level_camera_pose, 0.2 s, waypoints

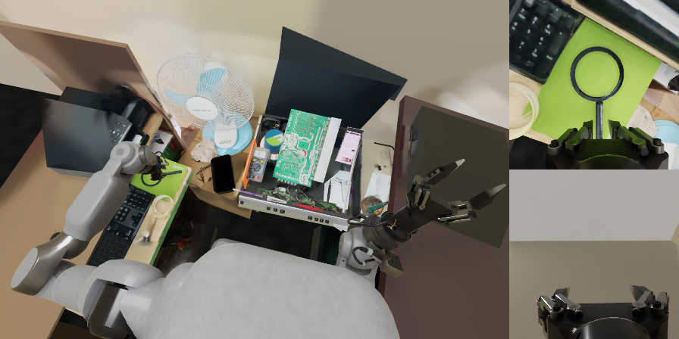R 382 408 151, 42 -84 35, 88 28 -38, 88. L -364 980 375, 2 97 22, -16 -22 96, 22. Camera 1028, 0 93 37, 100 0 0
R595602288542416535588528462088 L409745344502597522484478596022

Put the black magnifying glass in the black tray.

L409747344502597523485477596021
